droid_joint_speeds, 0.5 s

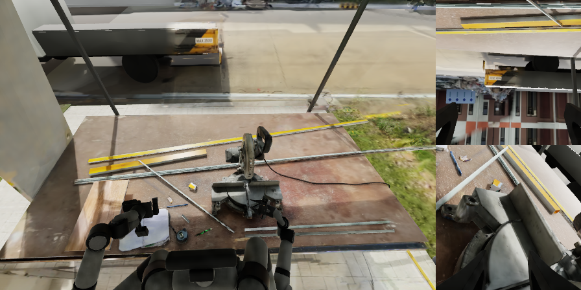R joints 38 24 40 -129 15 -23 -80, 352 -240 183, 55 80 -23, 77 -38 52, 33. L joints 51 70 126 -142 6 -66 -69, 283 260 418, 80 1 -60, -3 100 -3, 89. Camera -119 -39 1187, 68 -3 -73, -6 -100 -1

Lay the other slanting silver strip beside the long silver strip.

[-0.10, 0.18, -0.27, -0.11, -0.06, 0.07, 0.04, 0.62, 0.00, 0.00, 0.00, 0.00, 0.00, 0.00, 0.00, 0.01]
